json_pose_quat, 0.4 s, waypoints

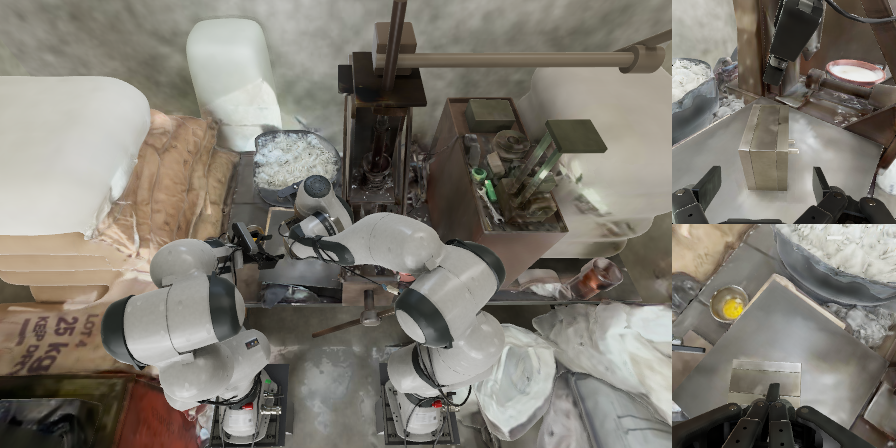R 478 94 252, 28 19 -94, 52 -85 -2, 0. L 427 182 196, 45 -74 -49, -85 -52 0, 89. Camera -171 -8 1266, 54 -1 -84, -1 -100 0
{"right": {"position": [0.478, 0.094, 0.252], "rotation": [0.055, -0.949, -0.264, -0.163], "gripper": 0.000}, "left": {"position": [0.427, 0.182, 0.196], "rotation": [0.247, 0.753, -0.423, 0.438], "gripper": 0.089}}

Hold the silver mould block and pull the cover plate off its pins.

{"right": {"position": [0.477, 0.093, 0.249], "rotation": [0.046, -0.949, -0.264, -0.167]}, "left": {"position": [0.431, 0.183, 0.194], "rotation": [0.247, 0.756, -0.421, 0.436]}}
